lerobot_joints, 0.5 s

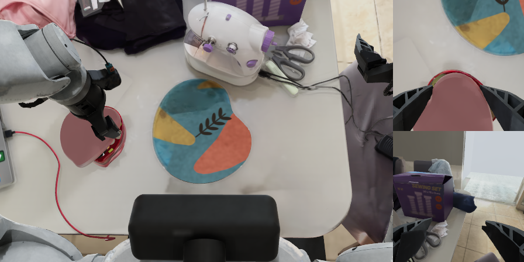R joints -95 -79 123 -127 0 48 48, 461 -307 198, 92 25 -29, 27 -96 2, 79. L joints 128 58 -97 -114 -96 23 -21, 354 220 63, 3 -18 -98, -86 -50 6, 68. Camera -7 -17 886, 38 6 -92, 3 -100 -5
{"right_j1.pos": -94.9, "right_j2.pos": -78.6, "right_j3.pos": 122.5, "right_j4.pos": -127.2, "right_j5.pos": 0.0, "right_j6.pos": 47.7, "right_j7.pos": 47.8, "right_grip.pos": 100, "left_j1.pos": 128.3, "left_j2.pos": 58.0, "left_j3.pos": -96.6, "left_j4.pos": -113.6, "left_j5.pos": -95.7, "left_j6.pos": 22.8, "left_j7.pos": -21.4, "left_grip.pos": 86}

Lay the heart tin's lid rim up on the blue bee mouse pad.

{"right_j1.pos": -94.9, "right_j2.pos": -78.6, "right_j3.pos": 122.5, "right_j4.pos": -127.2, "right_j5.pos": 0.0, "right_j6.pos": 47.7, "right_j7.pos": 47.8, "right_grip.pos": 100, "left_j1.pos": 124.4, "left_j2.pos": 58.1, "left_j3.pos": -96.1, "left_j4.pos": -114.4, "left_j5.pos": -95.7, "left_j6.pos": 24.2, "left_j7.pos": -23.9, "left_grip.pos": 79}
